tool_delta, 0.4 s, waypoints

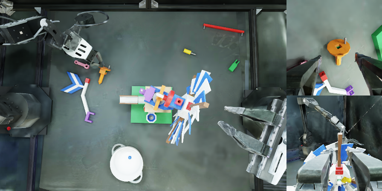R 148 326 -10, -91 -9 41, 41 1 91, 21. L -187 630 182, 45 88 -18, 75 -48 -46, 55. Camera 694, -2 100 9, 100 2 0

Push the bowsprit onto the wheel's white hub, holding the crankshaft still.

R500500500500500500501 L498502541499498501501
